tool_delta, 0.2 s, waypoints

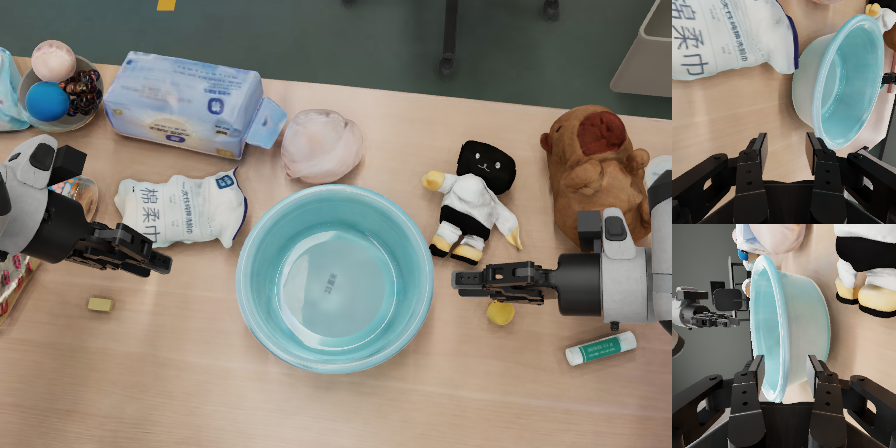R 166 918 182, -94 34 7, 34 94 -4, 38. L -228 885 200, 66 73 -16, 74 -68 -4, 35. Camera 1020, 0 96 27, 100 0 0

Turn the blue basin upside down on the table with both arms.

R500500500500500500501 L509518515485504501501
